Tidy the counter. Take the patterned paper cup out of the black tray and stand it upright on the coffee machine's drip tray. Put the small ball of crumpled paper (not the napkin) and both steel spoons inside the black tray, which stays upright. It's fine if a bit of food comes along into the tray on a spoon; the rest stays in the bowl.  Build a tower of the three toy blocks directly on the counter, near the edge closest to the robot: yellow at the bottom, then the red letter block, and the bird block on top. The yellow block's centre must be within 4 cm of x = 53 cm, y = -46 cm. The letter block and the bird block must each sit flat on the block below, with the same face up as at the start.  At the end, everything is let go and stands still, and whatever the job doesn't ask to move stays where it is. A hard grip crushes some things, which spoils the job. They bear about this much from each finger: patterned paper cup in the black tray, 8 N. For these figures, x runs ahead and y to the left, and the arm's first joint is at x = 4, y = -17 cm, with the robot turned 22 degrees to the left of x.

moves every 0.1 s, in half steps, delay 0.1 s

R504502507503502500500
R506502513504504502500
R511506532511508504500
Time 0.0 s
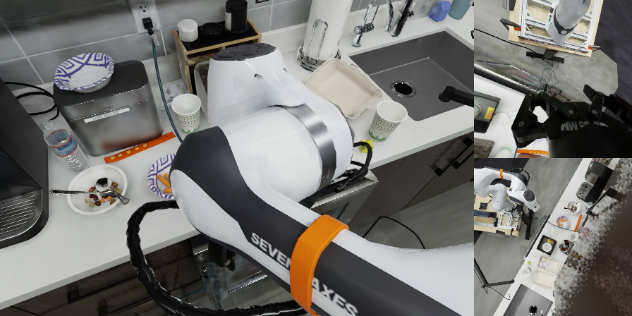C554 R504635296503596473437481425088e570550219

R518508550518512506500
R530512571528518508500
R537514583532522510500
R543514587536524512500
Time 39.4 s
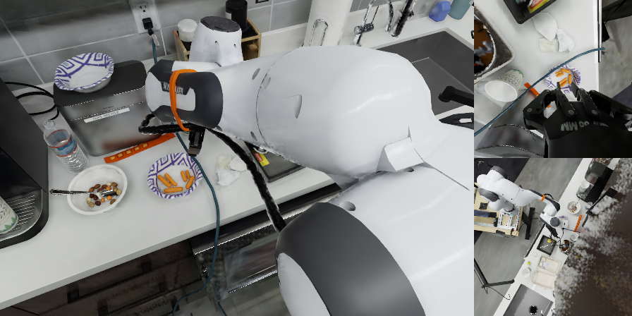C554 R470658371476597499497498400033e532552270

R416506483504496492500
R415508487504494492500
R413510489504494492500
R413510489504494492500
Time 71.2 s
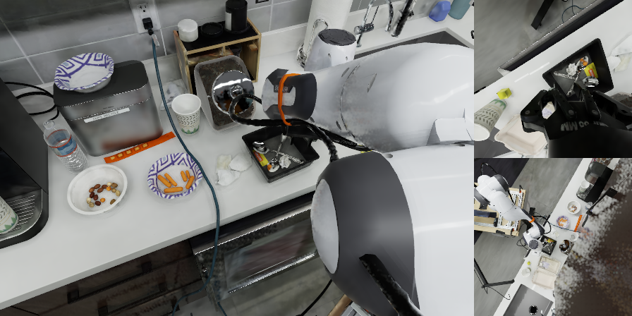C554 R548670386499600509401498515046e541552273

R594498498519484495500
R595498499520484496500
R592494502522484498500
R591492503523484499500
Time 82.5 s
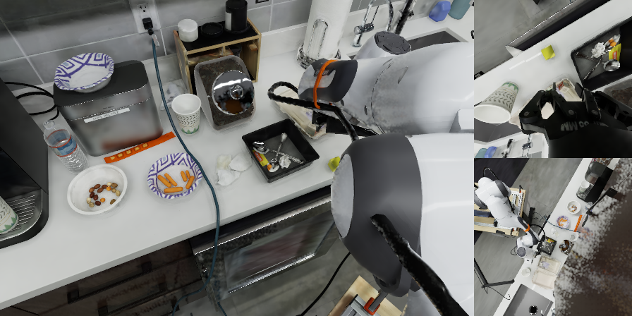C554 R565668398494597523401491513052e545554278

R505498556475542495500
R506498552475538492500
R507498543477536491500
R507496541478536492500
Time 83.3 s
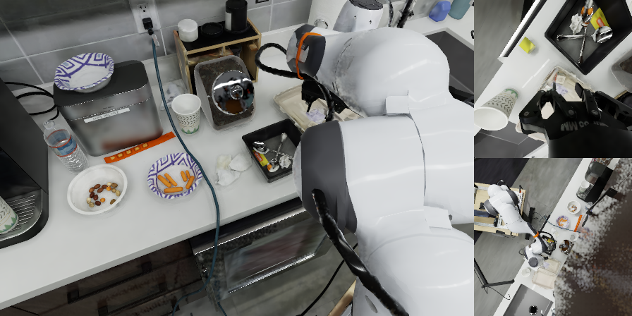C554 R561666412496600508410493544052e541565293

R510496518485522491500
R510498512486520493500
R509496511486518493500
R509496511486520493500
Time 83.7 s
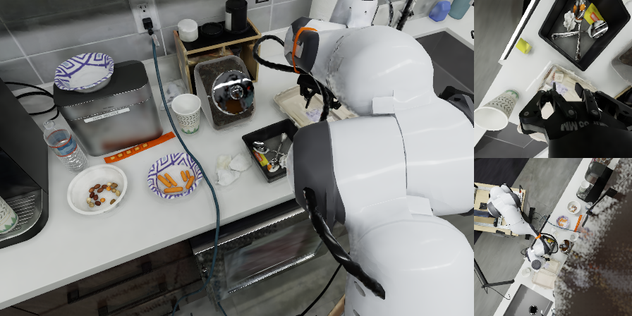C554 R561666414497600505414495550052e541569297

R509498508489516493500
R512498505489514493500
R513500500492510494500
R515500496492510494500
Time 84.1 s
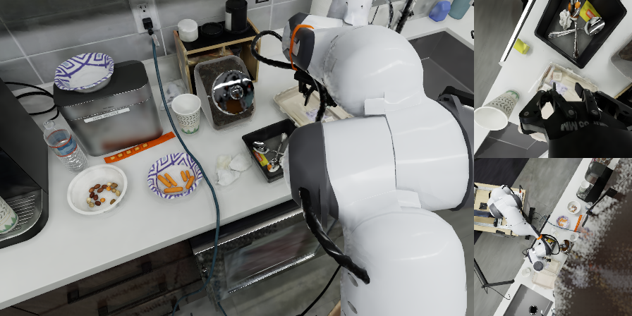C554 R560665416498600503416496554052e540571299

R513500494493508495500
R512498493493508495500
R511498494493506495500
R507498496496504495500
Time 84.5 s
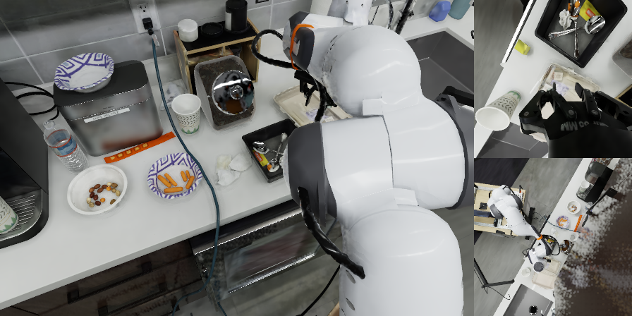C554 R561665416498600501417498556052e540572300

R506500498
R503502497
hold
hold
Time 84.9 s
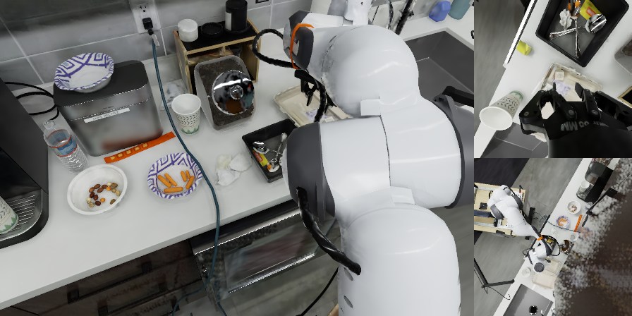C554 R562665416499600500418500557052e540573301

hold
hold
hold
hold
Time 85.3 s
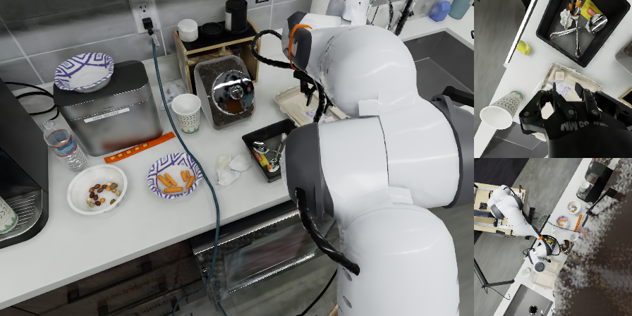C554 R562665416500600500418500557052e540573301

R500506497
R500514497500502500500
R501532494500504500500
R501548494500506500500
R500566497500506500500
R500574503503506500500
R497570505504504502500
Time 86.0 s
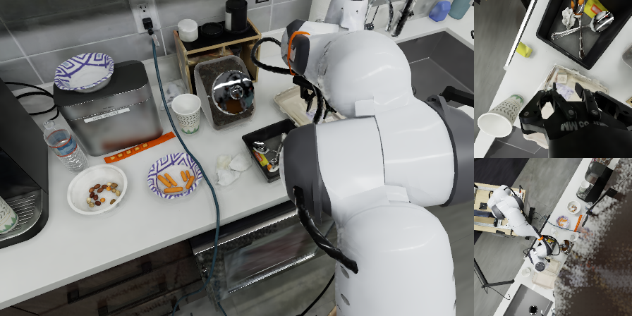C554 R563671414501600498419502559052e540574302

R495562507505504503500
R492544506505504503500
R488534507505504506500
R486528509506502508500
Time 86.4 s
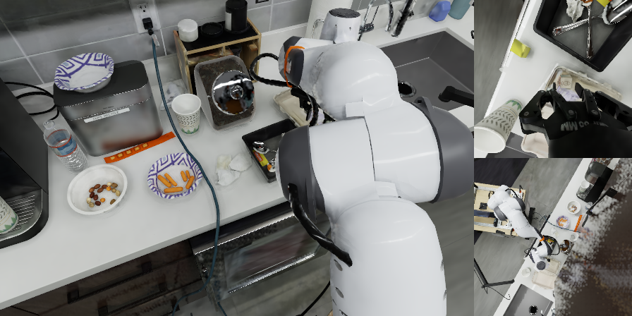C554 R564680414503600497420505559052e539577304

R486526509506502508500
R486526509506502508500
R488524507506502508500
R486524509506502508500
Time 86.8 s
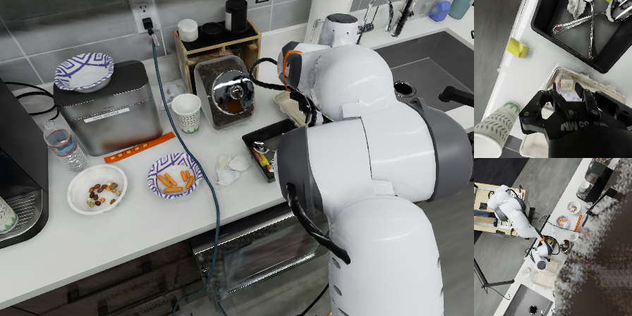C554 R564683414504600497420505559052e539578304

R486524509506502508500
R486520509506502508500
R486516509506502508500
R488510507506502508500
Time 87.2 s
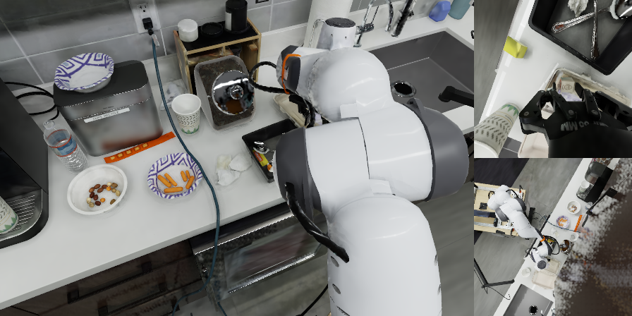C554 R564685414504600497420505559052e538578305

R488508507506502508500
R488506507506502508500
R489506506505502509500
R494502502502500506500
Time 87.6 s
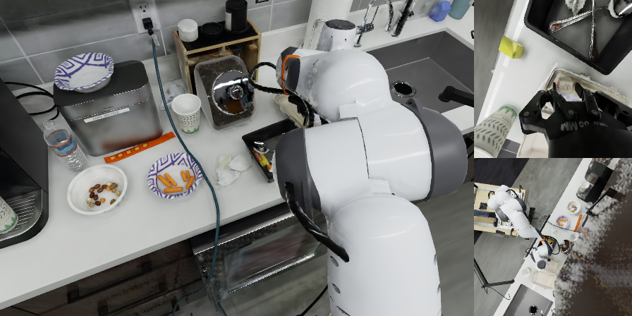C554 R563686415502600498420503560052e538579305

hold
hold
hold
hold
